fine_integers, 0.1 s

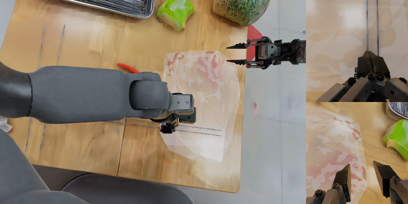R 533 -145 104, 11 67 -73, 87 29 40, 36. L 306 -32 13, 4 -53 -85, -100 -8 0, 2. Camera 103 228 848, 29 -20 -94, 14 -96 25
53308,-14512,10437,-14144,-22919,-9813,3628,30585,-3202,1312,19870,-18406,5732,170

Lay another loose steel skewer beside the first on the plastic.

53304,-14513,10433,-14146,-22920,-9815,3518,30410,-3229,1115,19854,-18399,5720,0
